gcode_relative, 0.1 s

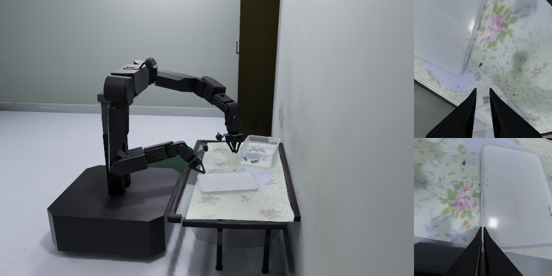R 369 -70 25, 64 3 -77, 23 -96 16, 3. L 523 46 102, 11 -15 -98, -59 79 -19, 24. Camera 598 -1754 828, -12 93 -34, 99 12 0

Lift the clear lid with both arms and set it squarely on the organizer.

T1 G91 G1 X-0.1 Y-0.4 Z0.0 A0.1 B0.1 C-0.3 S0.0
T2 G91 G1 X1.0 Y-10.7 Z-4.9 A0.1 B-0.6 C-3.7 S28.7
